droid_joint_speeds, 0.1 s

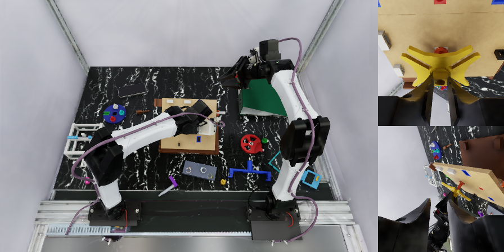R joints 7 109 105 -46 -42 51, 436 -116 280, 41 72 -56, -25 -50 -83, 24. L joints -52 103 83 -46 -26 47, 322 56 157, 57 -2 -82, -82 5 -57, 20. Camera -178 10 968, 51 1 -86, 0 -100 -1

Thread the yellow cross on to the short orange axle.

[0.00, 0.00, 0.00, 0.00, 0.00, 0.00, 0.72, 0.00, 0.02, -0.01, 0.03, 0.00, 0.00, 1.00]
